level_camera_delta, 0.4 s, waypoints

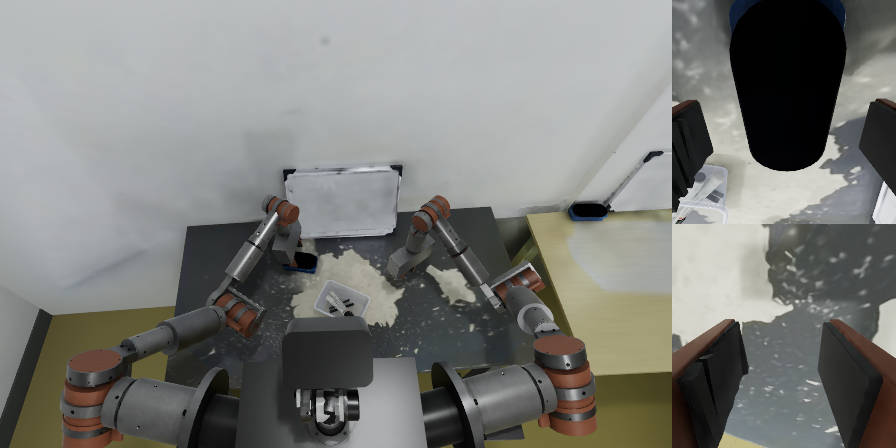R 226 1140 580, 0 100 -1, 81 1 59, 35. L -140 1189 670, 18 98 -3, 17 0 99, 72. Camera 1270, 0 83 56, 100 0 0

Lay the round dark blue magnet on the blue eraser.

R500500500500500500500 L473486545505462462499
